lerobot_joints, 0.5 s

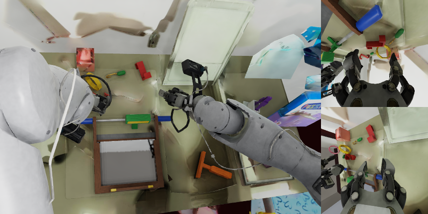R joints -39 -55 19 -91 8 39 12, 509 -58 81, 60 38 -70, 1 -89 -46, 40. L joints -24 -80 77 -87 131 1 -6, 500 173 71, 40 -25 -88, 53 85 1, 82. Camera 157 193 866, 35 -26 -90, -10 -97 24
{"right_j1.pos": -38.8, "right_j2.pos": -54.5, "right_j3.pos": 18.8, "right_j4.pos": -91.4, "right_j5.pos": 8.3, "right_j6.pos": 38.5, "right_j7.pos": 12.2, "right_grip.pos": 33, "left_j1.pos": -24.4, "left_j2.pos": -80.4, "left_j3.pos": 76.8, "left_j4.pos": -87.1, "left_j5.pos": 131.0, "left_j6.pos": 0.8, "left_j7.pos": -5.9, "left_grip.pos": 68}

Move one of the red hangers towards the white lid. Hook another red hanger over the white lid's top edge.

{"right_j1.pos": -29.1, "right_j2.pos": -60.9, "right_j3.pos": 6.0, "right_j4.pos": -84.4, "right_j5.pos": -6.2, "right_j6.pos": 38.9, "right_j7.pos": 15.4, "right_grip.pos": 34, "left_j1.pos": -24.3, "left_j2.pos": -80.4, "left_j3.pos": 76.7, "left_j4.pos": -87.1, "left_j5.pos": 130.8, "left_j6.pos": 0.7, "left_j7.pos": -5.9, "left_grip.pos": 68}
